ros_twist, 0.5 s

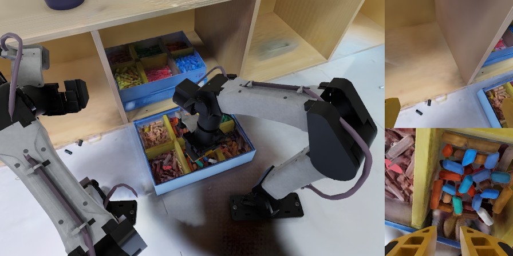R 134 -50 91, -9 14 -99, 52 -84 -17, 21. L 189 271 309, 83 -2 -56, 1 -100 4, 94. Camera -207 -5 710, 57 -4 -82, -5 -100 1

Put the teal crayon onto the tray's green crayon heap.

right_twist: {linear: {x: 0.001, y: -0.004, z: -0.026}, angular: {x: -0.08, y: -0.02, z: 0.04}}
right_gripper: {position: 0.020}
left_twist: {linear: {x: 0.000, y: 0.000, z: 0.000}, angular: {x: 0.00, y: 0.00, z: 0.00}}
left_gripper: {position: 0.094}
